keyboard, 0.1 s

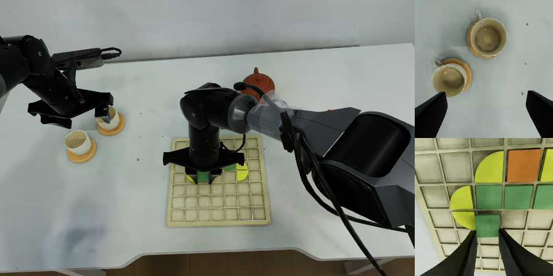R -51 601 277, -10 99 -14, 100 10 0, 24. L -301 510 383, 1 98 17, 100 -3 8, 83. Camera 630, -6 84 53, 100 7 0

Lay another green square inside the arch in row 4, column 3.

R> x11
